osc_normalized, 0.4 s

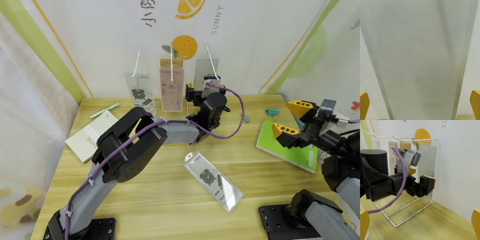R 245 -283 238, 71 70 1, 70 -71 4, 93. L 456 -90 162, 100 -3 -2, -3 -100 -4, 93. Camera -13 54 620, 56 -7 -83, -7 -100 3

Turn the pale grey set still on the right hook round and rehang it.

[0.000, -0.001, -0.001, 0.000, 0.000, 0.000, -1.00, 0.066, -0.001, -0.004, -0.025, -0.020, 0.020, -1.00]
